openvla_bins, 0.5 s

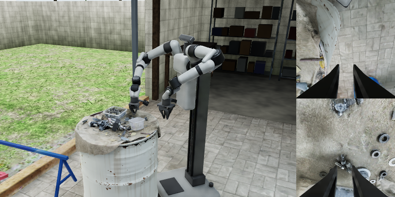R -104 111 1961, -1 94 34, -18 33 -93, 22. L 115 122 1685, 0 94 33, 83 19 -53, 21. Camera 823, 0 -94 -34

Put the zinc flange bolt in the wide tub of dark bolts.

128 127 127 128 128 128 66 128 128 128 128 128 128 59
